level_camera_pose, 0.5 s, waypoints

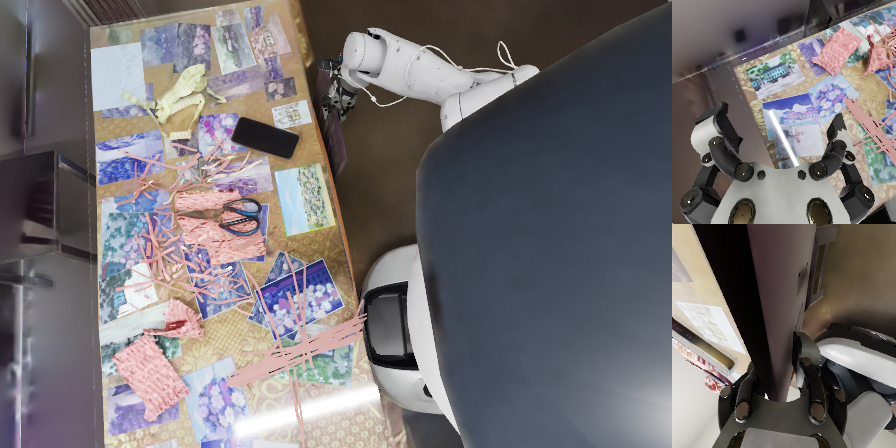R -19 915 589, -39 92 -8, 90 40 17, 22. L -213 694 -355, -79 59 17, 23 2 97, 121. Camera 891, 0 96 28, 100 0 0
R495729397461592492590540517022 L447674161421559517523502597121

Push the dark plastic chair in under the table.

R495731397460591493590540517035
